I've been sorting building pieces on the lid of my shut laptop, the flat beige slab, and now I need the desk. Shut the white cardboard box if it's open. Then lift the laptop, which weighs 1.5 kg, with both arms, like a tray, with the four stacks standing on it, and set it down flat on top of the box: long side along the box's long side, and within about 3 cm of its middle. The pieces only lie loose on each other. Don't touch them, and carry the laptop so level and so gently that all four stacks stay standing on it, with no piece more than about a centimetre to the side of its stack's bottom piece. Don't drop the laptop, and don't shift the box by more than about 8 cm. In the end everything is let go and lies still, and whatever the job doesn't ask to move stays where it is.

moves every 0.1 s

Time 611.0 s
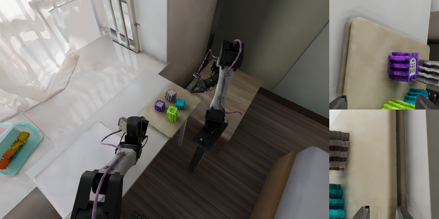C556 R542707422415549479536582544017 L471685353504557582528420554045

R495509498
R496508497
R496508498
R495507497
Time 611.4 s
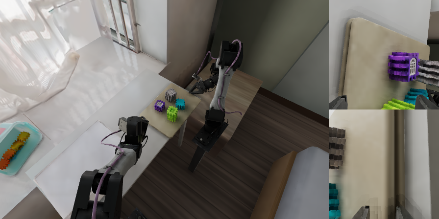C556 R541709420416549479536582545017 L471685353504557582528420554045

R494507496
R494506497
R494507497
R494507497498502502500
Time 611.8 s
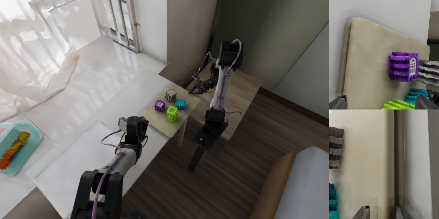C556 R541709420416550480537581546017 L471685353504557582528420554045

R494506497498502502500
R494506497498502502500
R495506497498502502500
R495506497498501502500
R494506497
R495506497498501502500
R495506497
R495506496
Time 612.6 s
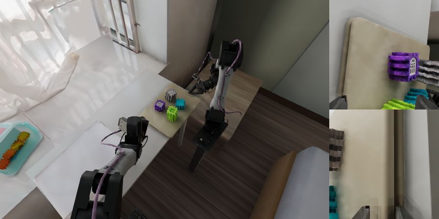C556 R541709420415549481537581546017 L471685353504557582528420554045

R495506496
R496506496
R496506496
R496506495
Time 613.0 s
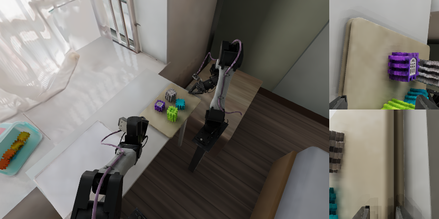C556 R540709421415549482537581546017 L471685353504557582528420554045

R497506495
R497506495497500500483
R497506495497500500483
R496505494496500500489
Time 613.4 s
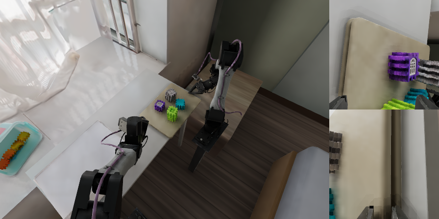C556 R540710421415549482537580547012 L471685353504557582528420554045

R496506494496499500489
R497506495496500500489
R497506496497500500490
R500505501498501501490
R503504507500502501490
R507503514503503501490
R511501521505505501490
R514500527508506501490
R518499533510507501490
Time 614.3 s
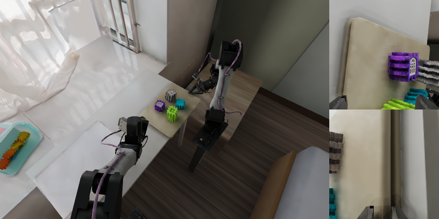C556 R540710421414548481536582545011 L471685353504557582528420554045

R519498535512507500490
R520498537513508500490
R521498538514508499490
R523498539515508499490
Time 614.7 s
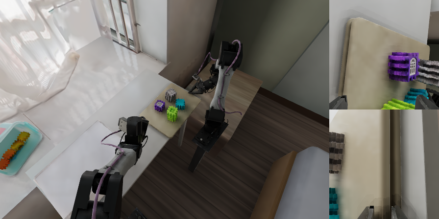C556 R541710421414547480535583543011 L471685353504557582528420554045

R524498540515508499490
R525498541516508498490
R526498541516508498490
R526498541516508498490
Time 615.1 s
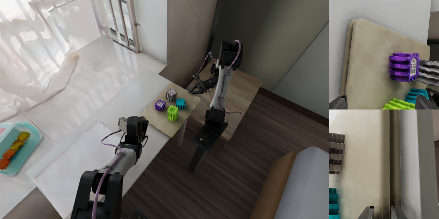C556 R541710422414546479535584542011 L471685353504557582528420554045

R527499540516508498490
R526499540516508498490
R527499540516508498490
R527499540516507497490
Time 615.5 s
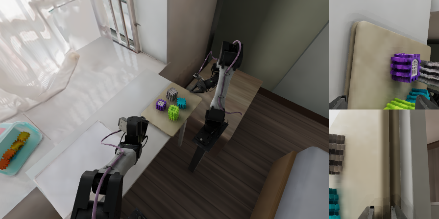C556 R543710423413546479534584541011 L471685353504557582528420554045

R527499539517507497490
R528499539517507497490
R528499538517507497490
R528499538516507497490
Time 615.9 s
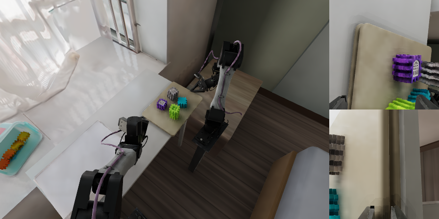C556 R544710425413546480535584542011 L471685353504557582528420554045

R528499538516507497490
R528499538516507497490
R528499537516507497490
R528500537516508497490
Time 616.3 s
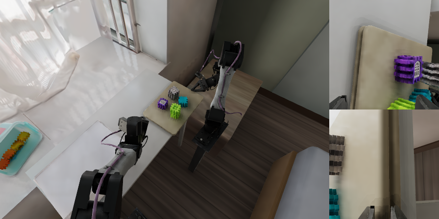C556 R545710426413546480535584542010 L471685353504557582528420554045

R528500536516508497490
R529500536516507497490
R530500537516507497490
R530500537516507497490
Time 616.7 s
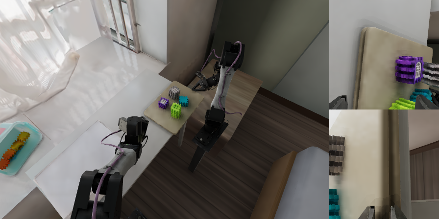C556 R546710427413545480534584541010 L471685353504557582528420554045

R530500536517507496491
R529500535517507496491
R526501531515506496491
R522501526514505496491
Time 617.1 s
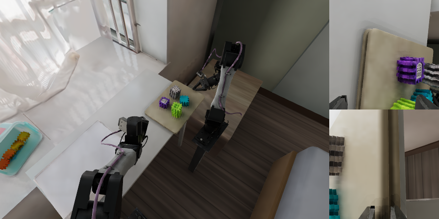C556 R548710428413546480535584541010 L471685353504557582528420554045

R517502519511503497491
R514502514509502497491
R511503510508501497491
R509503507507501497491
R508503507507501497491
R507503504506500497491
R506503502505499497491
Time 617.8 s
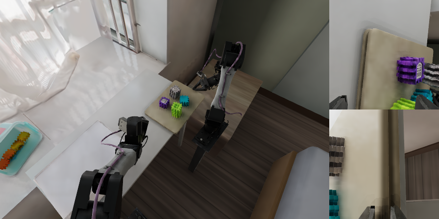C556 R548710428413545481535584541010 L471685353504557582528420554045

R505503500504499496491
R504503497503498496491
R502504495502497496491
R502503495501497497491
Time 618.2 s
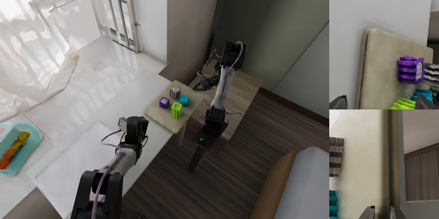C556 R548710428413546482535584542010 L471685353504557582528420554045

R502504495501497497491
R502503495501497497491
R502503495501497497491
R502504495501497497491
R502504495500497497491
R502504495500497497491
R502503495500497497491
R502503495500497497491
R502504495500497497491
R502504495500497497491
R502503495500497497491
R502503495500497497491
R502503495500497497491
R502504495500497497491
R504503498501498497491
R505503501502498498491
R509501509504501498491
R514500517506503499491
R518499524508505500491
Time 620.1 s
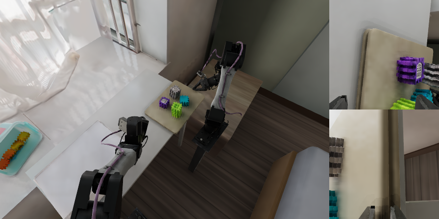C556 R548710428413546482535584542010 L471685353504557582528420554045

R522497531511507500491
R525496536513508500491
R529496542515510500491
R531496542516510499491
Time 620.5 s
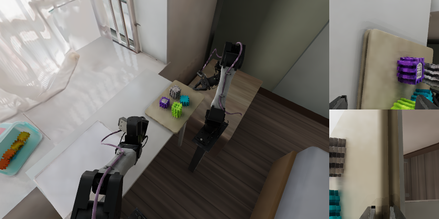C556 R548710429412543481533586539007 L471685353504557582528420554045

R532496541516509499492
R522499528513506498500
R504501503503501499500
R500500500500500500500
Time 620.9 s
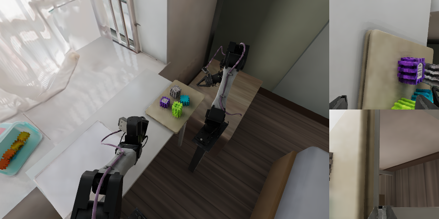C556 R554709436412546491537581546000 L471685353504557582528420554045

R500500500500500500500
R505498505
R506498505
R506498504
R506498504501502500524
R506498504501502500524
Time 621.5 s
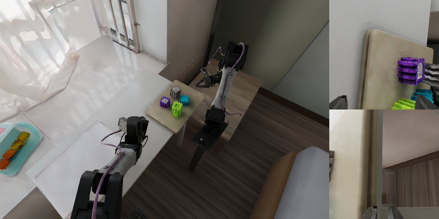C556 R553710436412546490537581546015 L471685353504557582528420554045

R506498504501502500517
R506498504
R504498504
R503498503
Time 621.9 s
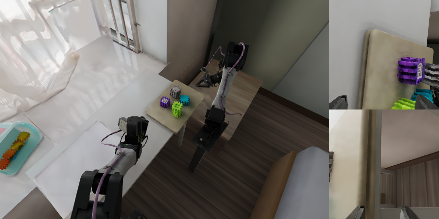C556 R553710436412546490537580546024 L471685353504557582528420554045

R502498501500500500500
R500497500
R498491497497496498500
R495486493495493497500
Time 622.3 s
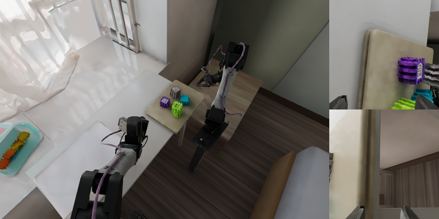C556 R554709437412547491538580546024 L471685353504557582528420554045

R495484491494492496500
R494484489494492496500
R495487489495493496500
R497488492497495496500
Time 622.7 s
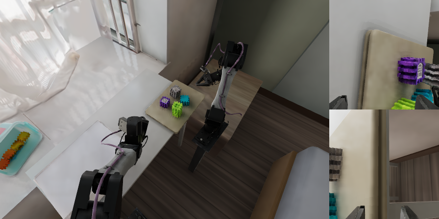C556 R553707436413547484536582544024 L471685353504557582528420554045

R499490495499496497500
R499491496499497497500
R499492496500497497500
R499493496500497497500
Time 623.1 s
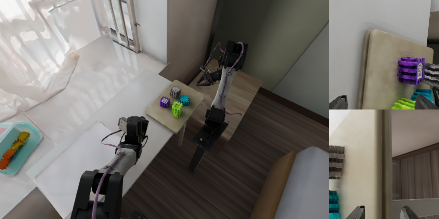C556 R553706435414548483537582545024 L471685353504557582528420554045

R499493497500498498500
R499496497
R499500498
R499501498
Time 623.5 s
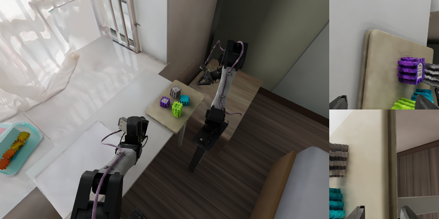C556 R553704435415550482538581545024 L471685353504557582528420554045

hold
hold
R496505495499500501531 L503505503
R492508491499499501531 L507509506
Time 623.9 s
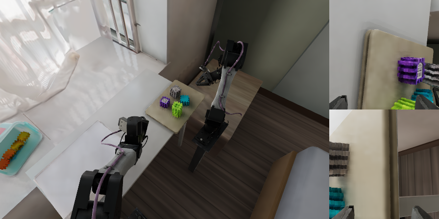C556 R552705433415549480537582544046 L472685353504556582528420553045

R488513485499499501516 L512515511
R485517484 L515523514500498500500
R487516487503500500500 L515530515499497501500
R490515493505500499500 L514530515499496501500
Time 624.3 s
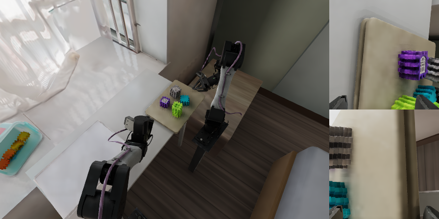C556 R547709425415547476535585540054 L478690356505557582529420553045

R492513499506501499500 L512527517500496501500
R493513499506502500500 L511525518501496500500
R494510501506502500500 L510524516501496500500
R495508503506502501500 L509524513500496500500
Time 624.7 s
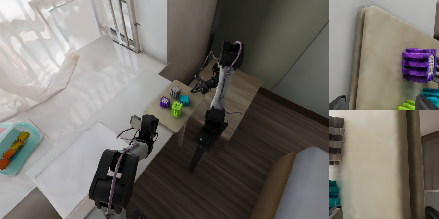C556 R545712422416548475536584541054 L483696362504556583528420553045

R496506506506502501500 L507522510499496500500
R497503507505502501500 L503517507499497500500
R498502507505502501500 L501517505499497501500
R499501507504502501500 L501518504499497501500
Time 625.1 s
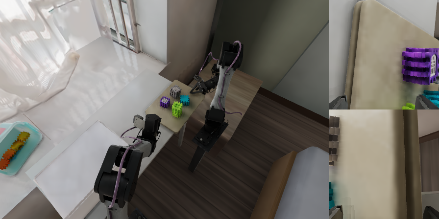C556 R544713422416549476536583542054 L485698364503555583527419552045

R499500506504502501500 L502520504499497501500
R499500506504502501500 L503521503498498501500
R499500506504502501500 L502520503498498501500
R499500506503502501500 L501518503
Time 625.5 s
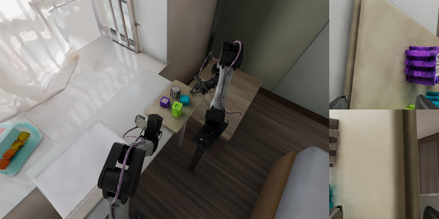C556 R544713423416549478536582544054 L487700366503555583527419552045

R499501504 L500517502
R499500502 L500517501498498501500
L499516500498498501500
L498516499498498501500
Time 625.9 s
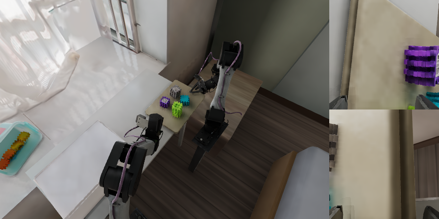C556 R544713424415549479536582544054 L488701366503555584527419552045

L497515498498498501500
L497516498498498501500
L497516498497498501500
L498515497497499501500
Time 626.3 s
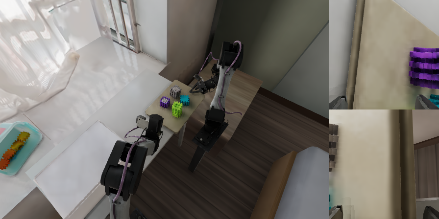C556 R544713424415549479536582544054 L488702366502555583526419553045

L498509498
L499503499
hold
R501500500500500500460
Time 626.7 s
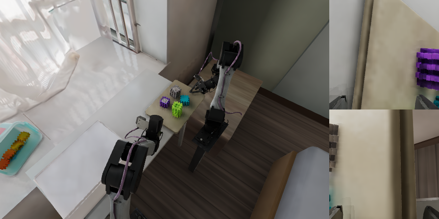C556 R544713424415548479536582544046 L487704366501556583527420554045

R501500500500500500460
R501501500500500500463
R501501500501499500463
R501501500501499500463
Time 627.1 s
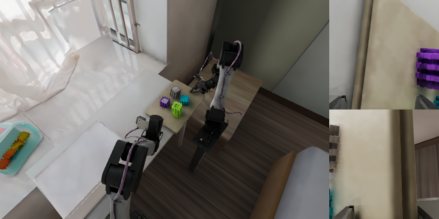C556 R544713424415548479536583543038 L487704366501556583527420554045

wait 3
R500500500
R500499500500500501490
R499496499498500501490
R498493498497501502490
R498491498496501503490
R497489497495502503490
R497489497495502503490
R497488497494502503490
R497488497494502503490
R497488497494502503490
R497487497494502502490
R497486497493502502490
R497486497493502500490
R497486497493501499490
R498488498494500497490
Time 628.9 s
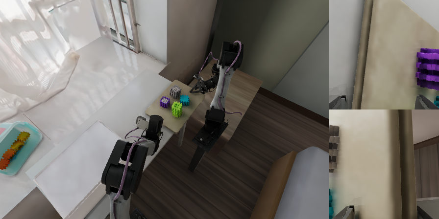C556 R544712424415548479537583542038 L487704366501556583527420554045

R498489499495500495490
R499490500495499494490
R500492501496499492490
R500494500494499492490
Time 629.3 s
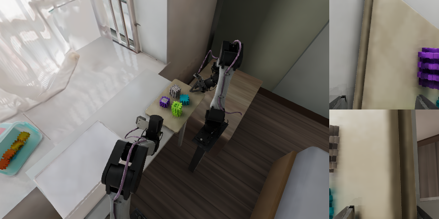C556 R544711424416550478538582543038 L487704366501556583527420554045

R501494499493500492490
R501494500493500491490
R501493499493500491490
R501493500493500491490
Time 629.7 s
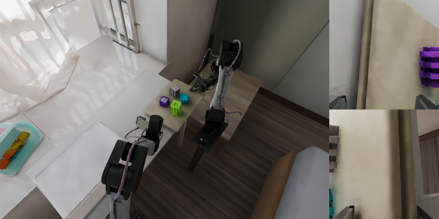C556 R543709424418552477541582541038 L487704366501556583527420554045

R501494500494500491490
R501496499494500492490
R501497499495500493490
R501498499495500494490
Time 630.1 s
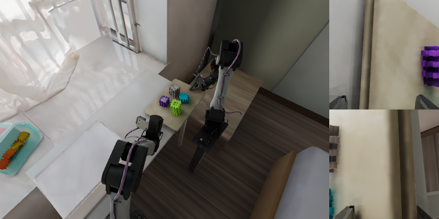C556 R543708424419554476542582540038 L487704366501556583527420554045

R501498499495500494490
R501498499495500494490
R501499499496500495490
R502500499497500496490
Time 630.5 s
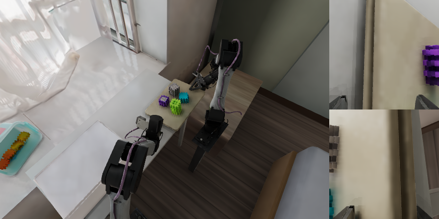C556 R543707425420555475544581538038 L487704366501556583527420554045

R502502499498500497490
R502502499
R501502500
hold
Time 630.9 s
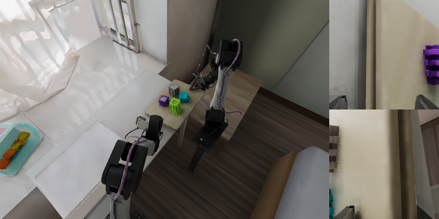C556 R543707424421556474546582535038 L487704366501556583527420554045

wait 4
L504501502
L507502505
L510503508
L512501511
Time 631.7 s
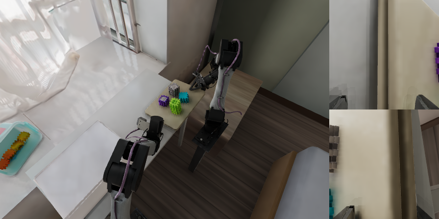C556 R543707424421556474546582535038 L488708366501558581528422556045

L511495513503499499500
L508493513503498499500
L506494513503498499500
L505495512503497499500
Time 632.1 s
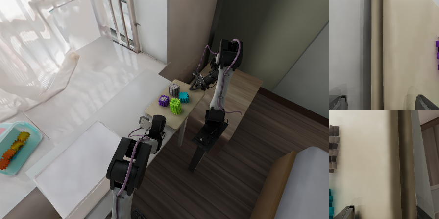C556 R543707424421556474546582535038 L491709368502558581528422555045

L505496511503497499500
L505497510502498499500
L504498509
L503497507
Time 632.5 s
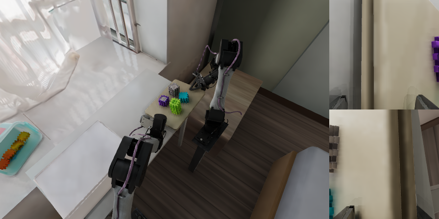C556 R543707424421556474546582535038 L492709370502557582528421554045

L502497505
L502498504
L502498504
L502497504
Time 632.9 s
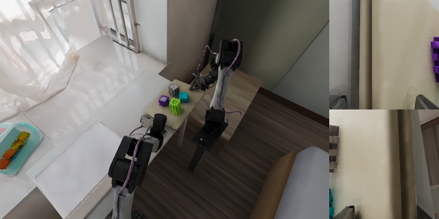C556 R543707424421556474546582535038 L492709370502557582527421554045

L501497503
L500498502
L500498502
L500498502
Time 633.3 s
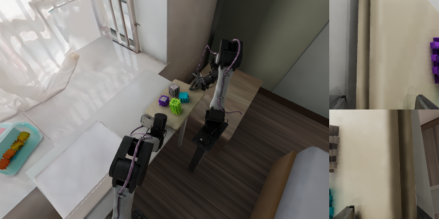C556 R543707424421556474546582535038 L492709371501557582527421555045

L500498501
L500498501
L500498501
L500498501
L500498501
L500498501
L500498501
L500498501
L500499500501500500460
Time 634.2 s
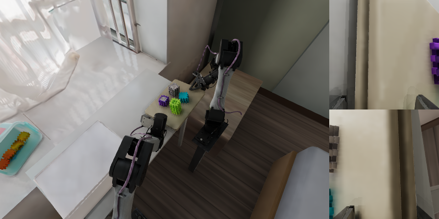C556 R543707424421556474546581535038 L492709371501557582526421555038

L500501499501500500460
L500501499501500500470
L500502499501500500469
L500503499501500500469
L500503499
L500502499
L500502499
L500502499
